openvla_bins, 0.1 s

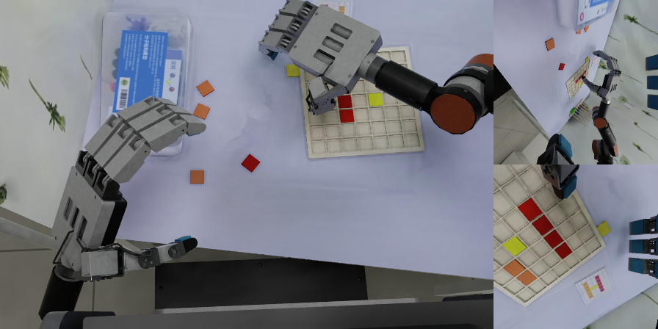R 118 -155 940, 23 19 95, 35 90 -26, 108, tips -102 -43 147, -142 -171 142, -114 -189 139, -85 -206 137. L -96 58 736, 76 -1 65, -4 -100 3, 141, tips -105 37 147, -155 202 129, -125 219 128, -94 233 128. Camera 907, 0 -28 -96

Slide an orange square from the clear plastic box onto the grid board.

128 128 128 128 128 128 203 128 128 128 128 128 128 128 128 128 128 128 128 128 128 128 128 128 128 249 128 128 128 128 128 128 128 128 128 128 128 128
